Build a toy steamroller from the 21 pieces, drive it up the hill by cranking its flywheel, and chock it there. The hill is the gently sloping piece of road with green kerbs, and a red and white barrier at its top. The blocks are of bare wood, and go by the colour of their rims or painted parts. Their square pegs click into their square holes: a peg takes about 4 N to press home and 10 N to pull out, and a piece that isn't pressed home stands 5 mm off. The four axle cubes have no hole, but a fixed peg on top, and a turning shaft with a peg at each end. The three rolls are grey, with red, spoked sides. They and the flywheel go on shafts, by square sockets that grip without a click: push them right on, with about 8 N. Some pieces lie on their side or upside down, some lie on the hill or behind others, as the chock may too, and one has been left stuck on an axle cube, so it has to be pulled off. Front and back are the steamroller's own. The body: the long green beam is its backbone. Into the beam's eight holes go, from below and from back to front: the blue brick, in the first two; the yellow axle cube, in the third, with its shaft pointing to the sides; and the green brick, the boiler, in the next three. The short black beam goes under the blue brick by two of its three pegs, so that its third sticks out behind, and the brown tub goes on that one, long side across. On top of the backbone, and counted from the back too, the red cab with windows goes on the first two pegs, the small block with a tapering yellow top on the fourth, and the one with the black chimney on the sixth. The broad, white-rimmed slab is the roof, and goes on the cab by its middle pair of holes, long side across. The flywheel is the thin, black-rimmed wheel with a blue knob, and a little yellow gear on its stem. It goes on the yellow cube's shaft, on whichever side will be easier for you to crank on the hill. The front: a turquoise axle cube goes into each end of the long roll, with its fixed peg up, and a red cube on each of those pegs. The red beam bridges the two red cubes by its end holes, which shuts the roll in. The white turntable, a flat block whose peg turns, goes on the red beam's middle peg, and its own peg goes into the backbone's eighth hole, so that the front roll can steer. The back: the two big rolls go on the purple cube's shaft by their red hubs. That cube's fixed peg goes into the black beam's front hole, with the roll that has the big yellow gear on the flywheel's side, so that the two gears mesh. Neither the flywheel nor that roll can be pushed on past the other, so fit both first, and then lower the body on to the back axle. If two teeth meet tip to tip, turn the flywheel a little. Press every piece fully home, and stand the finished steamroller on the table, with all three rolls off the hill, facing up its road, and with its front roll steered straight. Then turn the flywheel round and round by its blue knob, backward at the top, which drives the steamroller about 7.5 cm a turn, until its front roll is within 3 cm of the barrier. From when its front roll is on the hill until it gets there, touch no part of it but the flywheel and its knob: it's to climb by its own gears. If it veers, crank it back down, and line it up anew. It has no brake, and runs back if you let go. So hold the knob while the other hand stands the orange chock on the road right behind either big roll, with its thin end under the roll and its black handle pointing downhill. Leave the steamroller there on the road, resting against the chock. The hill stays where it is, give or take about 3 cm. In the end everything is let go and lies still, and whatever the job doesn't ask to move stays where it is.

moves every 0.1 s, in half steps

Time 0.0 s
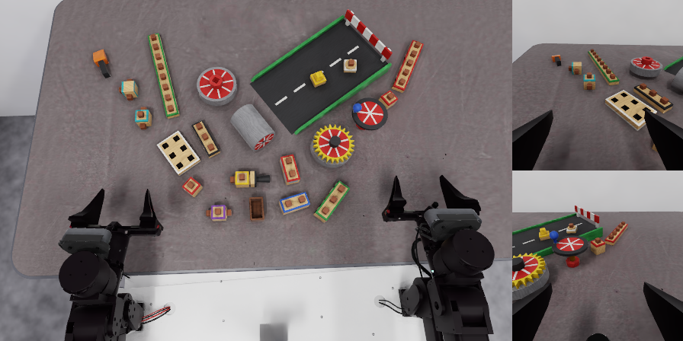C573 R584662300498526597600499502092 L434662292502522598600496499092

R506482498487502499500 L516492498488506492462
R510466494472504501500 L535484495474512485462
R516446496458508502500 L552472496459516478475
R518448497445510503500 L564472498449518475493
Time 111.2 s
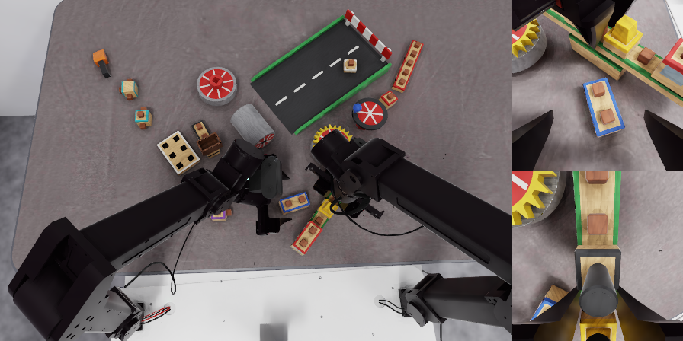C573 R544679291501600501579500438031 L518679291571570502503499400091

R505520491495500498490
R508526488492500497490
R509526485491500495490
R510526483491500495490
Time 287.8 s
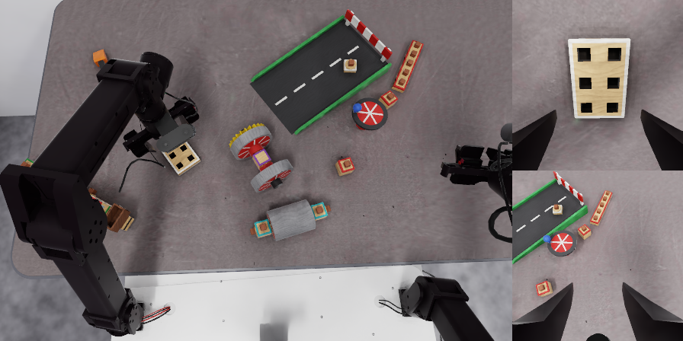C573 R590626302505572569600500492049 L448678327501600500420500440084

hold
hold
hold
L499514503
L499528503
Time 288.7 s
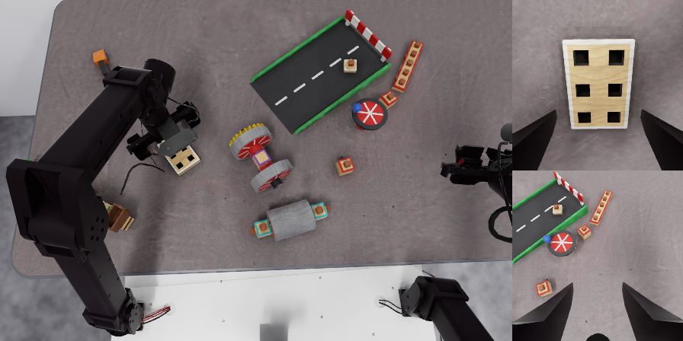C573 R590626302505572569600500492049 L448684327501600499420500440084

L499520503
L499520503
L500516500
L500516500
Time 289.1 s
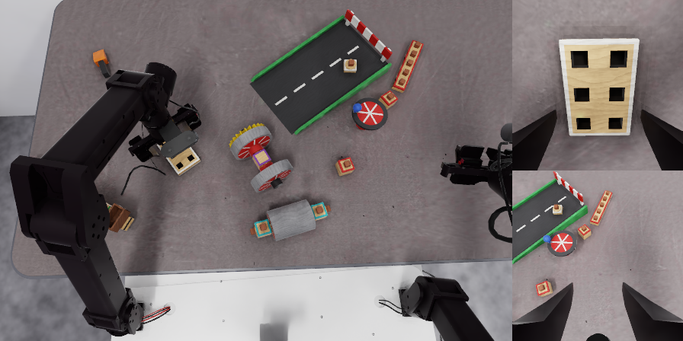C573 R590626302505572569600500492049 L448686327501600500420500440084

L501518502
L501514502
L500508500
L500504500502498499460
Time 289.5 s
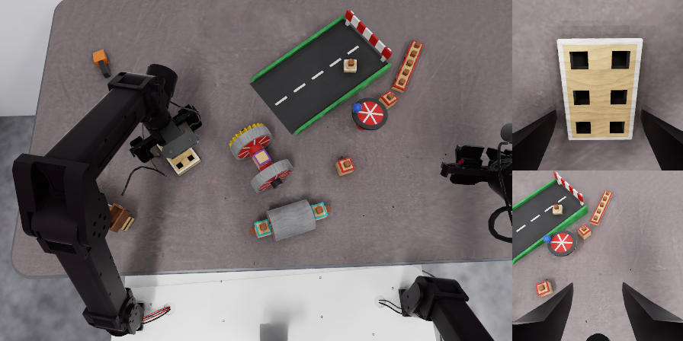C573 R590626302505572569600500492049 L448688327501600500420500440078

L500504500500498500460
L500502500500498500460
L501500502502498499460
L500502500500498500460
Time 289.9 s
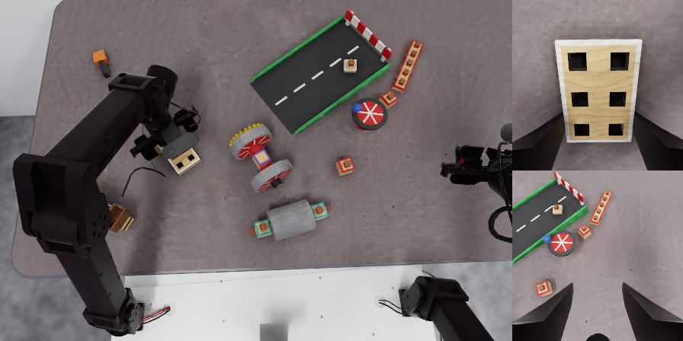C573 R590626302505572569600500492049 L448688327501600500420500439063

L500500500500500500460
hold
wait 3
R483504518505500511531 L501466502
R467508535511498521531 L502434504
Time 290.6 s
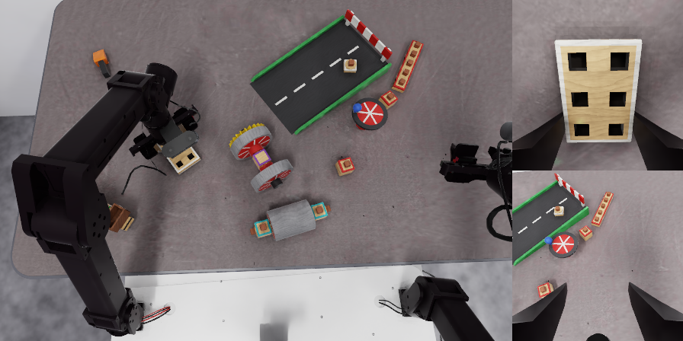C573 R588627303503571570600504492069 L448685328501600500421501439063

R446510552514496535518 L522410511512496493490
R432508562518494544500 L544404517524494484490
R423506559517492552500 L567412522533494474490
R419504555516490554500 L580420528537494470490
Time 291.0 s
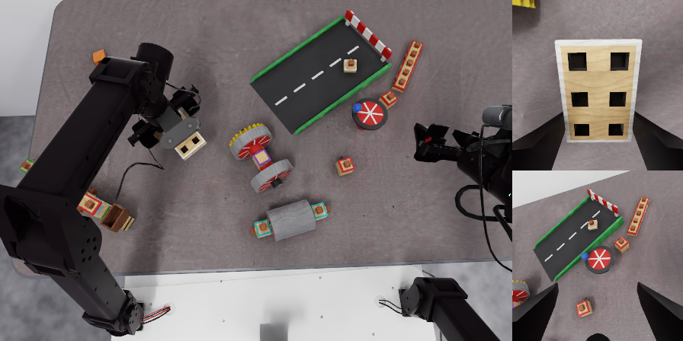C573 R576630313481562576595531499079 L456668332510598516423518438063

R415502545514488555500 L582426527538496465490
R412500538511486554500 L583424524537496463490
R409498526507482553500 L586426521538498461490
R410500517503480555500 L590428520537500459490
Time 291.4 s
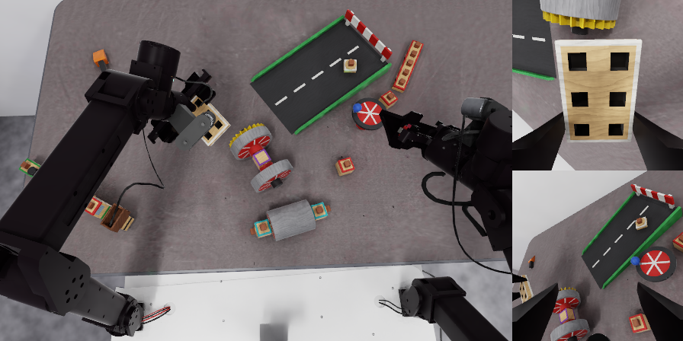C573 R560632319454548575579561509079 L470655335529588538432547444063

R411500504498478555500 L593436512538504454490
R410500496498474553500 L594440507538506450490
R413498483494472550500 L593444495539510447490
R416498474492470549500 L592444488538512446490
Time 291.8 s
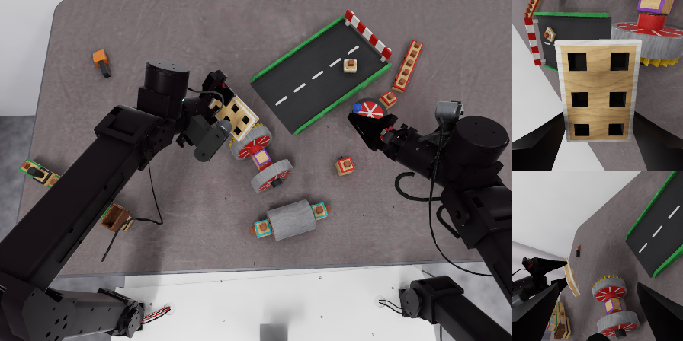C573 R543633317430532564553583517079 L486648334552566553447574459063

R421498461488466546500 L587448469538516446490
R424502451485464543500 L580450457536518446490
R433502441483462539500 L566452439535522447490
R439502434480462536500 L557452427535524447490
